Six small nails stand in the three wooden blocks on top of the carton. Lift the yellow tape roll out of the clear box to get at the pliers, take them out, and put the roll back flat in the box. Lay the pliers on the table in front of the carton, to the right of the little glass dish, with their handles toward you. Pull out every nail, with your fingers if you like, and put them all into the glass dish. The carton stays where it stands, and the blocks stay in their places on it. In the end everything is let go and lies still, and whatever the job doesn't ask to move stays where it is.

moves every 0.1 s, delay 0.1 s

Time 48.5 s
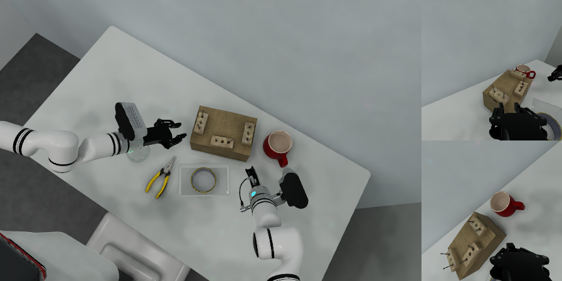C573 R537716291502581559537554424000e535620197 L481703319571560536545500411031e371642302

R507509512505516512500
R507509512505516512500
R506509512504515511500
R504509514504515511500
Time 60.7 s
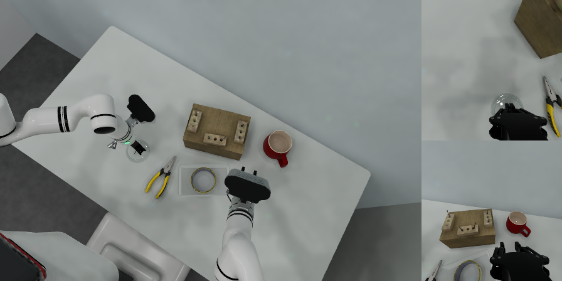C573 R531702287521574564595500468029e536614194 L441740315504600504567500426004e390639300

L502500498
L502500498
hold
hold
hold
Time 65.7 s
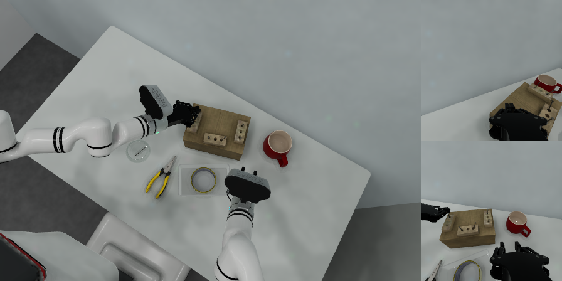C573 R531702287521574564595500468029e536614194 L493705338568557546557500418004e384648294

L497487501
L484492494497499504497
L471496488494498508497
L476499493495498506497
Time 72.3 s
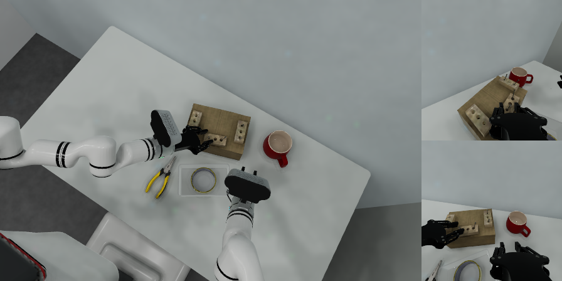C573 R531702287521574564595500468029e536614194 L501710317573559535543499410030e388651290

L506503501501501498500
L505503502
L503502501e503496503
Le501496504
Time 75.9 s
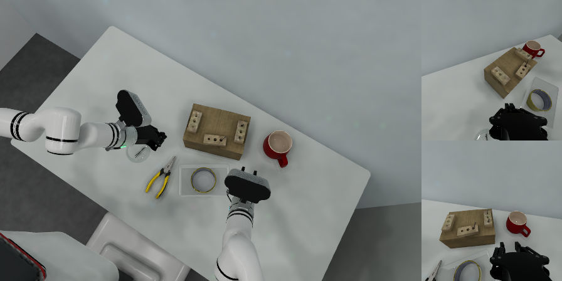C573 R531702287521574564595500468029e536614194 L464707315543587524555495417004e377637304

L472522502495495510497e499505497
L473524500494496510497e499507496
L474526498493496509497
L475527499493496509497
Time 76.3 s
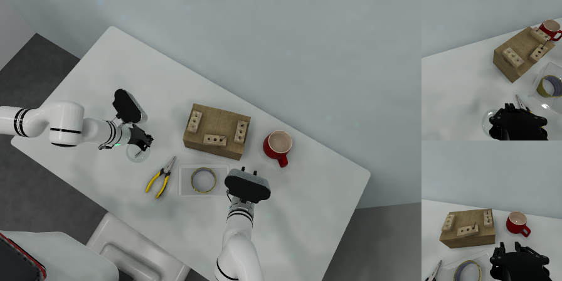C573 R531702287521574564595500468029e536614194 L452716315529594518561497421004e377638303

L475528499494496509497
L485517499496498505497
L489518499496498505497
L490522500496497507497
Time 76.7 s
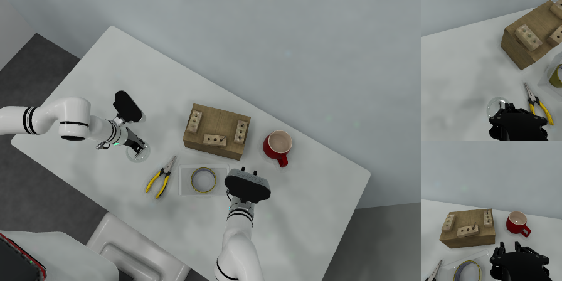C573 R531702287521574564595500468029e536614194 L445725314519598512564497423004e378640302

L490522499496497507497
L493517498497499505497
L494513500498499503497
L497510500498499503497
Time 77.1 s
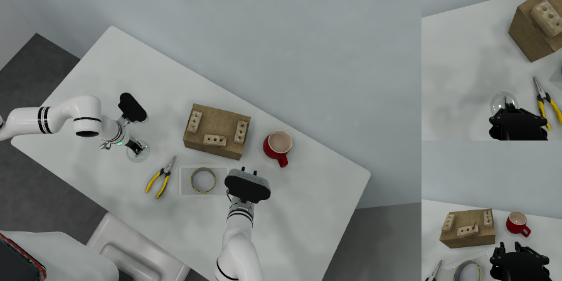C573 R531702287521574564595500468029e536614194 L441733314510599508567499425004e382641301

L498509500498499503497
L500508500
L500507500499499501497
L499507501499499502497
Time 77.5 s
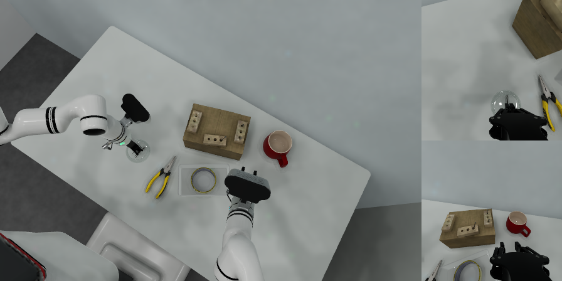C573 R531702287521574564595500468029e536614194 L440736314507600505568499426004e385642300

L499507501
L500507500499500501497
L500505500
hold
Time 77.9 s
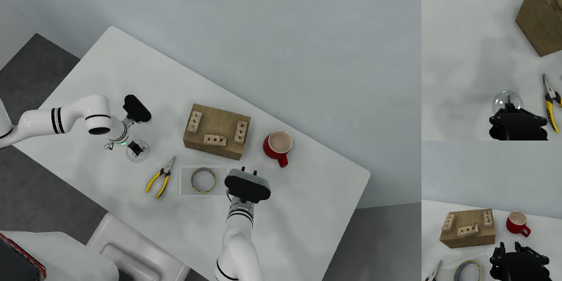C573 R531702287521574564595500468029e536614194 L439739314504600503568500427004e386642299

L502499501
hold
hold
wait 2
L500495501500500500525
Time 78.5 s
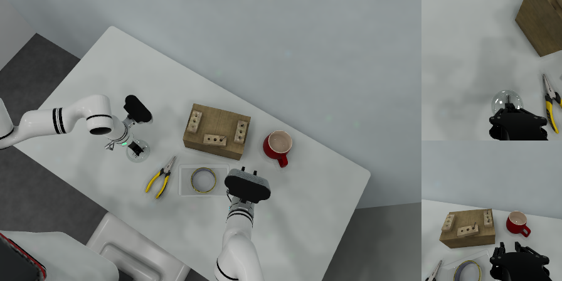C573 R531702287521574564595500468029e536614194 L439739314504600504568500427004e386642299

L500491501500500500525
L507478501503501496519
L513467501506503491505
L525463501508505488500
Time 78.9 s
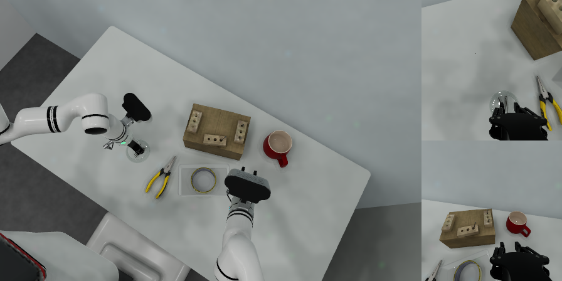C573 R531702287521574564595500468029e536614194 L445728313514599509565498424028e384640301

L533464503509505487500
L544465500510506486500
L548467500510506486500
L543475499508506488500
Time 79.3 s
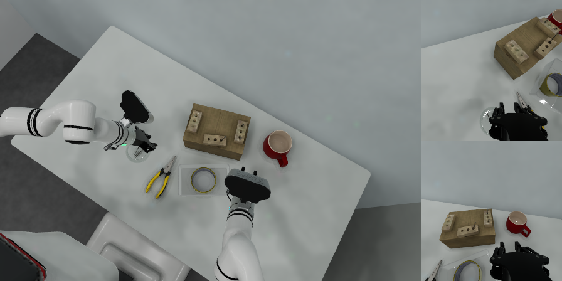C573 R531702287521574564595500468029e536614194 L460716314531593519560497420029e382639302

L537482497506505490500
L534486497506504491500e509509492
L523492496504503494500e507509493
L524496495503503494500
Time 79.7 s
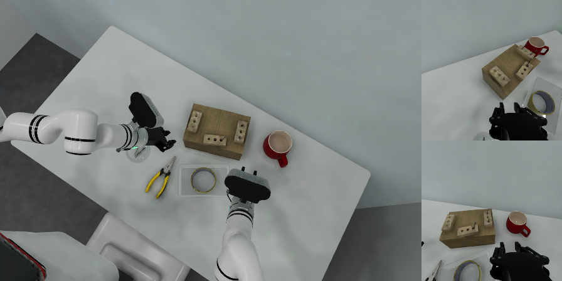C573 R531702287521574564595500468029e536614194 L474709314544586525554496416029e385640301

L530497498504504493500
L537496496505504491500
L524498496504503494500
L524500495503503494500
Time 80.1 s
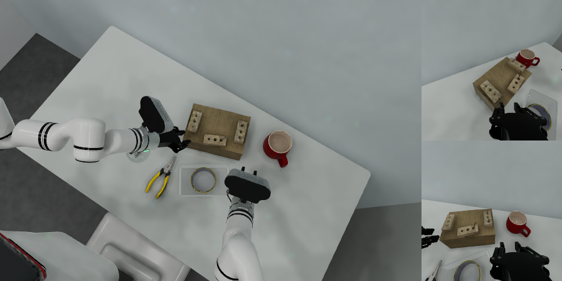C573 R531702287521574564595500468029e536614194 L485707314554579528550496413029e389642298

L531500498505503493500
L537500496505504492500
L526500494503503494500
L524504498504503494500
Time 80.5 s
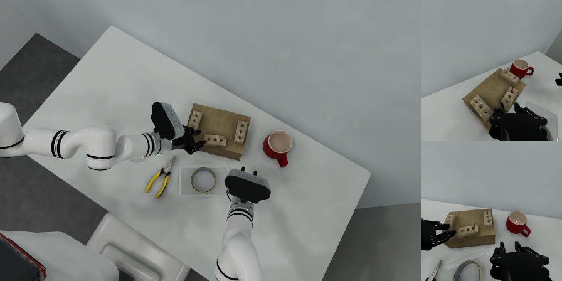C573 R531702287521574564595500468029e536614194 L497706314563572531546497411029e393645294

L526506501504503493500
L525506500504503494500
L522505499503503495500
L516504498502502497500
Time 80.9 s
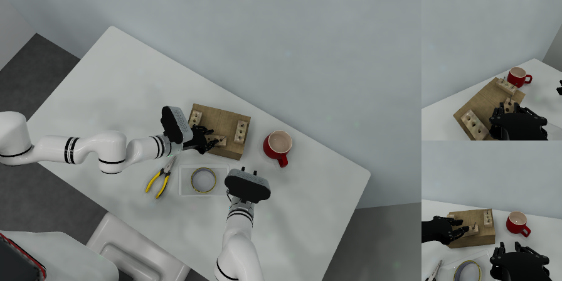C573 R531702287521574564595500468029e536614194 L507708316570564532543499410029e396646291

L511504499502502497500e507496499
L510504500501502497500e506496500
L508503504502501498500
L507503503502500498500
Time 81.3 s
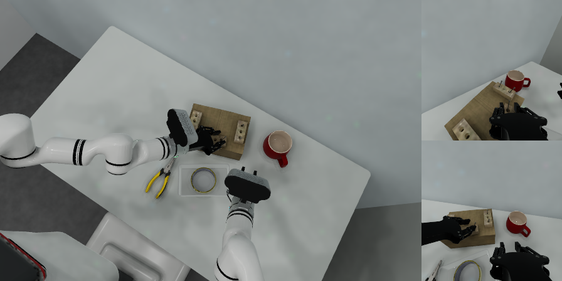C573 R531702287521574564595500468029e536614194 L511709317573560533541499409029e399646290

L507504499501501498500
L507504500501501498500e506496500
L507504501e506495500
L505501502502502499500
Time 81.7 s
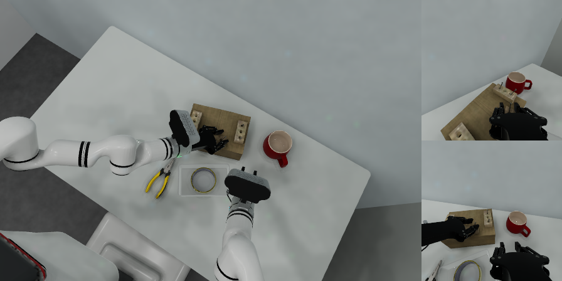C573 R531702287521574564595500468029e536614194 L514711317575558533540500409029e400646288

L502501500
L500502499
L499502499
L500501499
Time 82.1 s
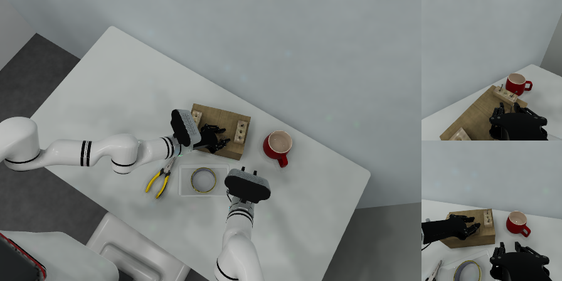C573 R531702287521574564595500468029e536614194 L515711317576557532539500408029e401646288

L500501499
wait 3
L500501500500500500472
L500501500500500500472
L500500499500500500484
hold
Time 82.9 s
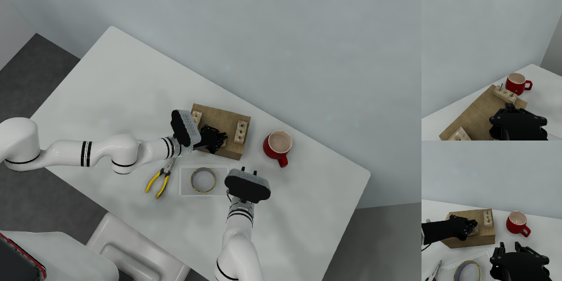C573 R531702287521574564595500468029e536614194 L515711317576557532540500408004e401646288

hold
hold
L499495500
L500489500
L500484502
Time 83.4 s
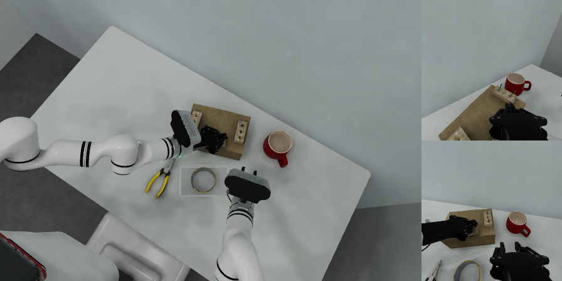C573 R531702287521574564595500468029e536614194 L515709316576557532540499408004e401645289

L499482503
L498484503
L497487503
L482492502498498504497e492486516
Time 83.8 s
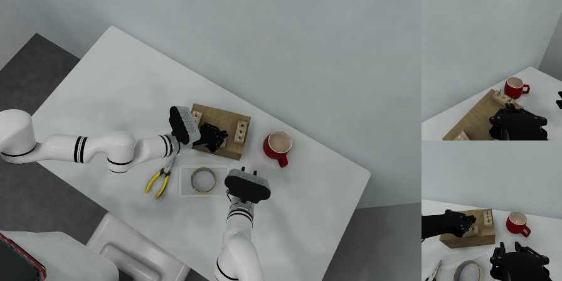C573 R531702287521574564595500468029e536614194 L513703316575558532540499408004e398641294

L469496501495497508497e486483521
L476496506498497506497
L475497506497497505497
L467500501495497507497
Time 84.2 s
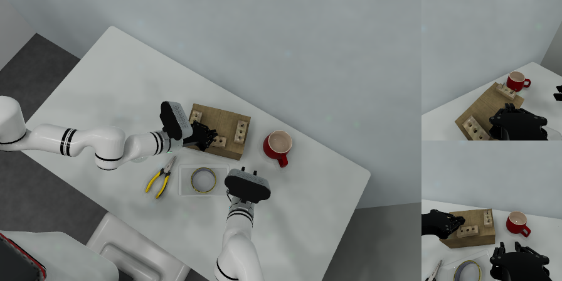C573 R531702287521574564595500468029e536614194 L504702316569565531542497409004e395638298

L462500505495496509497
L462500505496496509497
L462498504496496508497e484494509
L462499503495496508497e483496508
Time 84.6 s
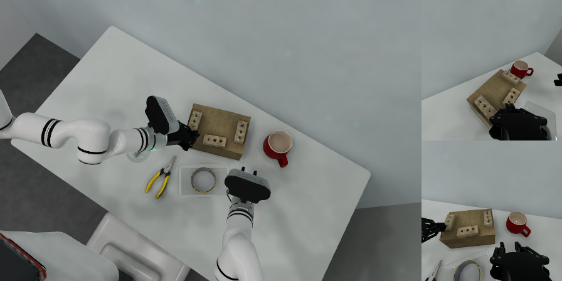C573 R531702287521574564595500468029e536614194 L489702316559575529547497412004e389634303

L462501503494496509497
L462501502495496509497
L463500503495496508497
L464506502495496509497
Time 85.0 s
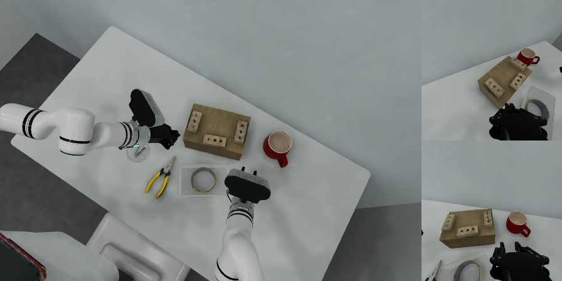C573 R531702287521574564595500468029e536614194 L474703315548584525552495415004e383631306

L464511503495495510497
L466513501494496509497e491504500
L470519501494496509497e493509498
L472527501494495509497
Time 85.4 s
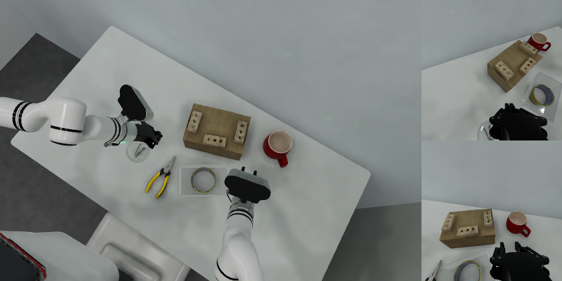C573 R531702287521574564595500468029e536614194 L460709316535592521558496419004e380631307

L476528497494496509497
L478529498494497509497
L479531498494497508497
L480531498495496508497
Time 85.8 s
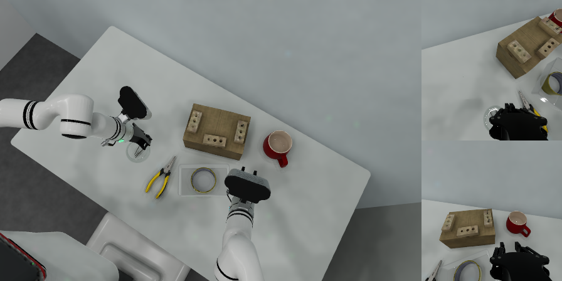C573 R531702287521574564595500468029e536614194 L450722316520597514563498422004e382634305

L483530497495496508497
L488526497495497507497
L492522497496498505497
L494517497497499504497
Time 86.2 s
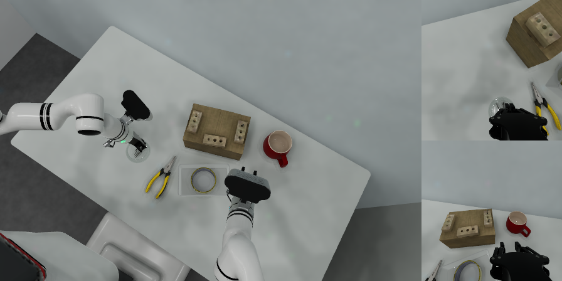C573 R531702287521574564595500468029e536614194 L445732316512599509566499425004e384637303

L496513498497499503497
L498510499498499503497
L499509499
L500508498499500501497e506506494
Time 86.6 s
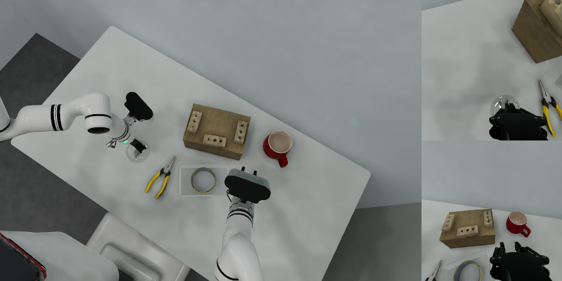C573 R531702287521574564595500468029e536614194 L443737316507600506567500426004e388639301

L498507499498500502497
L497507498498499502497
L499507498499499502497
L500506499
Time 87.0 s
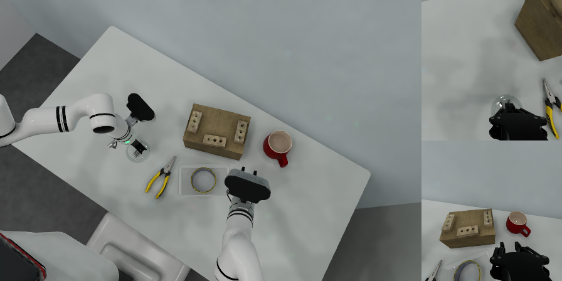C573 R531702287521574564595500468029e536614194 L442740315504600504568500427004e390640299

L501503499
hold
hold
hold
R496501512505501497500 L500496500499500500526
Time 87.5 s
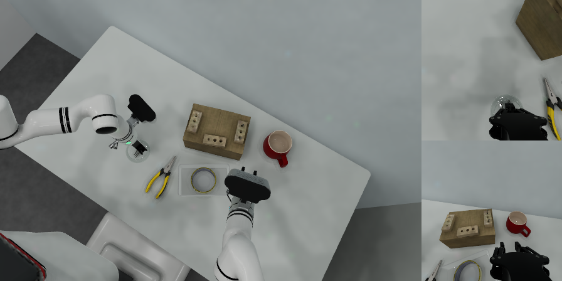C573 R531702288522573565595500468029e535619195 L442740315504600504568500427007e390640299

R491503524510502495500 L500491500499500500526
R484507530513503496500 L499477502502497499520
R484507532514504496500 L497467503503494498505
R487506520508502498500 L496478505502497499500
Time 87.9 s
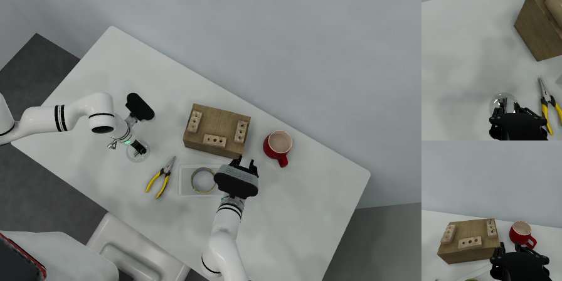C573 R527703300530559575593499464029e530633196 L442732314506600505571500430029e386638302

R490506516507501498500 L486482511503496499500
R496505521509502496500 L478479512503494498500
R492507521509502497500 L474478515504494498500
R494508521510502497500e473533502 L471482517504494498500
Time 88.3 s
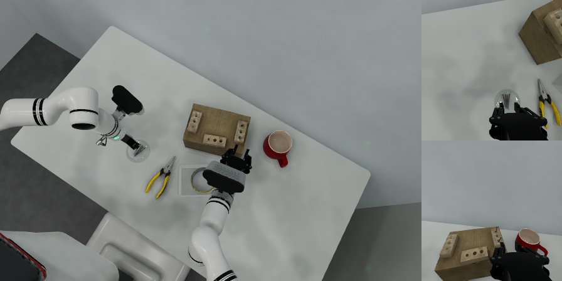C573 R526705308535547581592498461029e522646198 L434724318508599510576500435029e376635305

R499510520510502497500 L469485516503495498500
R499512518509502497500 L465486518503494499500
R499510517508502497500 L466486518503493498500
R499510514506501497500 L466485517503493498500e463498497
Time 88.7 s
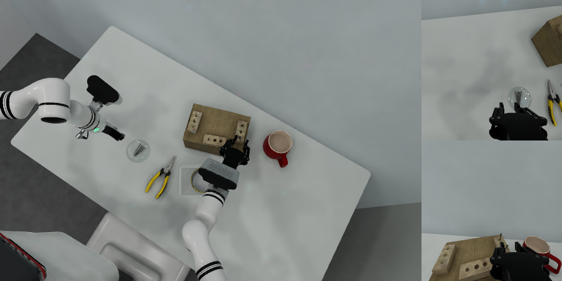C573 R527709315540535585591500458029e513656200 L422718324511598514581500441029e362632306

R501509513506501497500 L465486517503493498500e464498494
R500504508503500499500 L467488515503494499500
R496501503 L471489513503495499500
R499499501 L477491511502496499500
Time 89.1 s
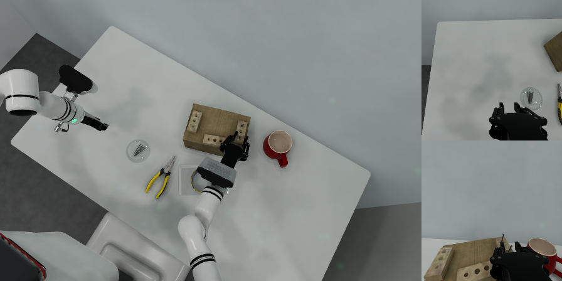C573 R527710317540531586590500457029e509659202 L412713329512598519584500446029e352631305

L481493509502496499500
L485494507502497499500
L488495506
L490495505501498500500
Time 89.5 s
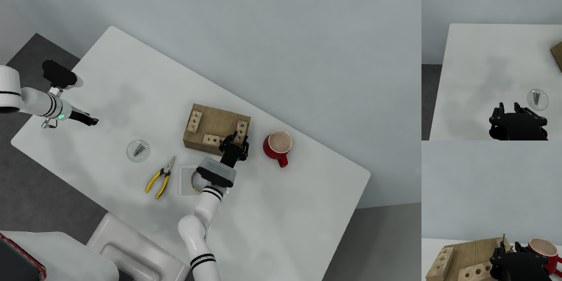C573 R527710317540531586590500457029e509659202 L406711331512597521586500449029e346629303

L492495504
L493496504501498499500
L493497504
L492497504
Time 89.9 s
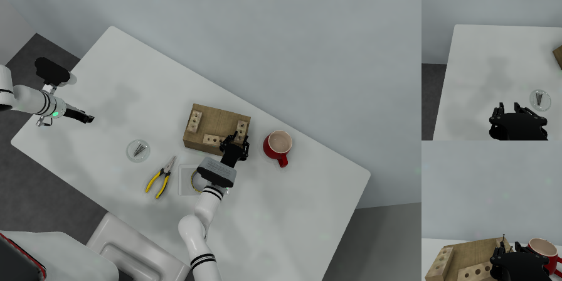C573 R527710317541531586590500457029e509659202 L403710332513597522587500451029e343628302

L494497504
L496497503
L499498501
Le500504498
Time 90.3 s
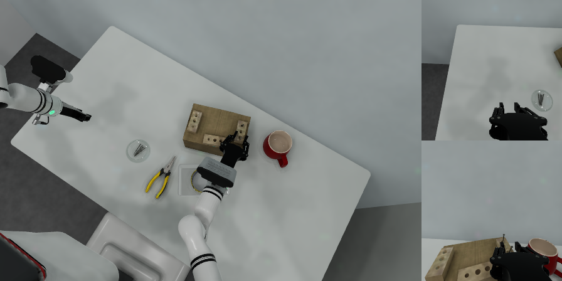C573 R527710317541531586590500457029e509659202 L402709333513597522587500452029e341627302

Le500504498
hold
hold
hold
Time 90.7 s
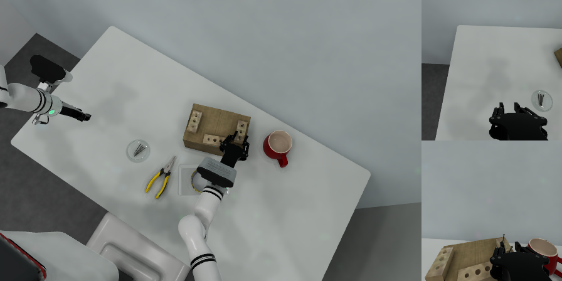C573 R527710317541531586590500457029e509659202 L402709333513597522588500452029e341628302

hold
R500500500500500500471
R500500500500500500471
R500500500500500500483
hold
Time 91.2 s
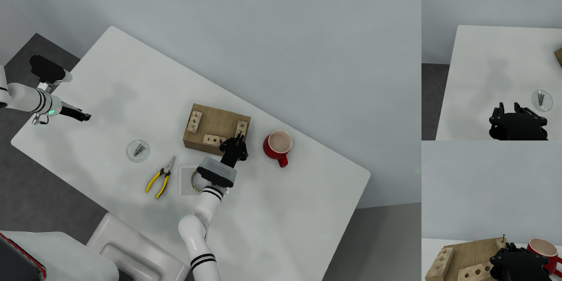C573 R527710317541531586590500457004e509658202 L402709333513597522588500452029e341628301

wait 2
R500494500
R500489500
R500484500
R501483499
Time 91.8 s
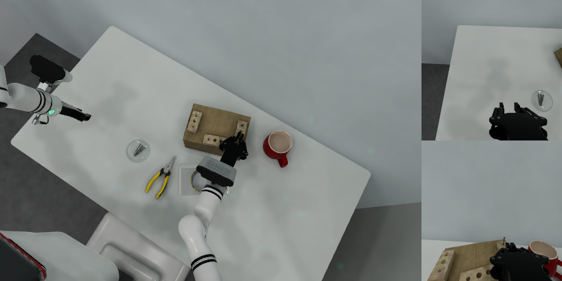C573 R527706318540531586591500458004e510658201 L402709333513597522588500452029e341628301

R499485499
R497488499
R482493500496497500497
R469498499492494500497
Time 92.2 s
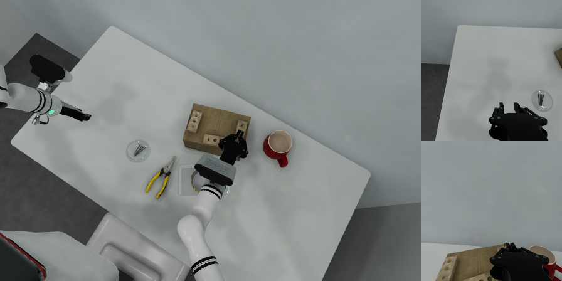C573 R522701317538535586592497460004e513655202 L402709333513597522588500452029e341628301

R467499500492494502497
R468500499493495502497
R466500499492494501497e499499509
R462501499491493501497e498499511
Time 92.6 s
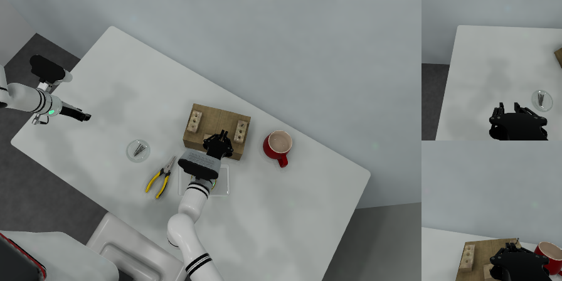C573 R511701317531544584595494468004e514653205 L402709333513597522588500452029e341628301

R472500500495496502497
R471500500495495502497
R467502498492494501497
R460500500491493501497
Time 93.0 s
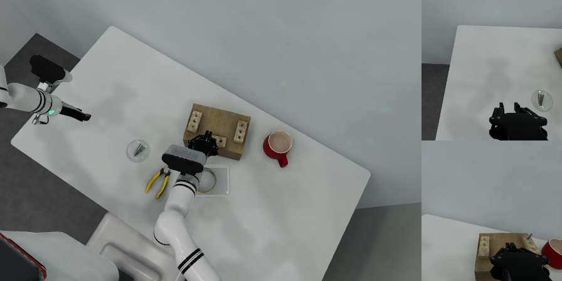C573 R498702316524552582597493476004e514652210 L402709333513597522588500452029e341628301

R471500500494495501497
R471499500494495501497
R467501498492494501497
R458499500492492502497
